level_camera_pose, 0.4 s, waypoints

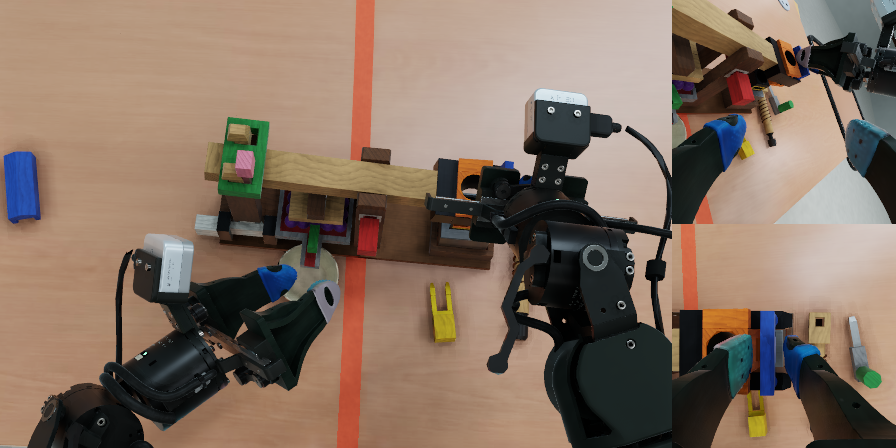R 150 773 267, -5 82 58, 99 12 -8, 17. L -25 732 170, 77 21 61, 51 -77 -38, 62. Camera 914, 0 96 29, 100 0 0
R537693317495582558599512492017 L494683293577521561551423462062

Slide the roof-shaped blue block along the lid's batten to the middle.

R540690308497579561599510492040 L480689297565538566568432472058
